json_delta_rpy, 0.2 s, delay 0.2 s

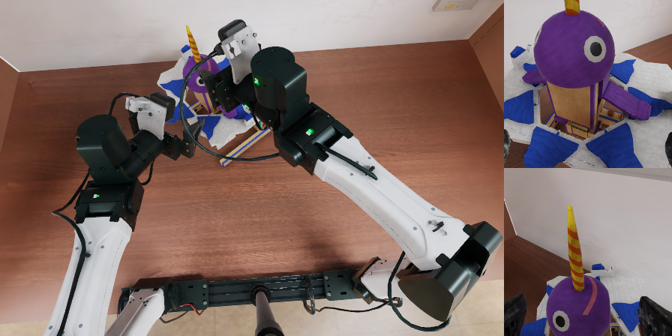R 427 72 373, 80 57 -21, 58 -81 -1, 72. L 376 164 282, 81 -50 -31, -53 -85 0, 96. Camera 72 31 786, 32 -2 -95, -7 -100 0

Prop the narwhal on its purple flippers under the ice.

{"right": {"position": {"x": -9.4, "y": -6.9, "z": 4.1}, "grip": 1.00}, "left": {"position": {"x": 0.3, "y": 0.0, "z": -0.1}, "grip": 1.00}}
